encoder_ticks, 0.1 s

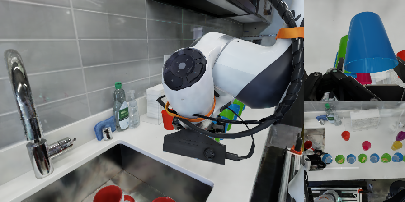R joints 1 -7 29 -165 -57 130 151, 308 17 98, 20 -67 -72, 96 29 1, 78. Camera 103 470 375, 63 -71 -31, -75 -66 -4
2059,1968,2380,169,1401,3531,3769,78

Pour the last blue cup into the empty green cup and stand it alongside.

2044,2047,2382,188,1332,3515,3852,37
